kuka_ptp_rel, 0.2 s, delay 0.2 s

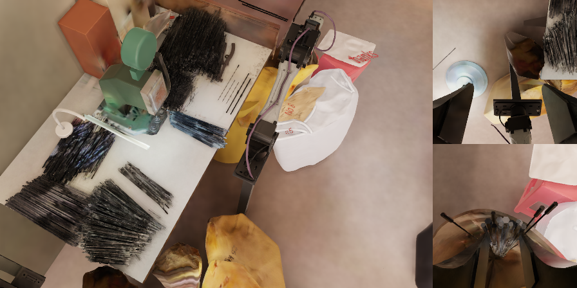R joints -88 155 97 26 -4 2, 38 -933 -98, 10 -84 -54, -99 -7 -7, 38. L joints 12 85 110 -87 6 11, 272 356 321, 47 0 -88, 0 -100 0, 87. Camera -101 194 1121, 19 -39 -90, -89 -45 0

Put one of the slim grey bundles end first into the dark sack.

R: PTP_REL {A1 0.00, A2 -0.04, A3 -0.18, A4 0.08, A5 -0.02, A6 0.00}
R: GRIP(0.0)
